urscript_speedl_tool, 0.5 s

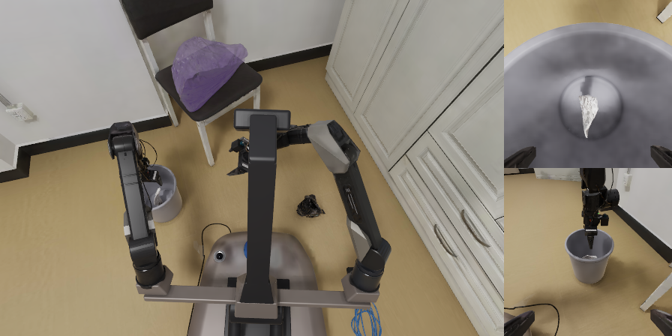R -74 861 506, -70 71 3, 4 -1 100, 95. L -450 1096 530, 0 100 1, 100 0 -4, 95. Camera 1347, 0 87 49, 100 0 0

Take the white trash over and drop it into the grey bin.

speedl(in_tool([0.000, 0.000, 0.000, 0.00, 0.00, 0.00]), a=5) # right
rq_move(0) # right
speedl(in_tool([0.001, 0.002, -0.189, 0.00, -0.01, 0.00]), a=5) # left
rq_move(0) # left
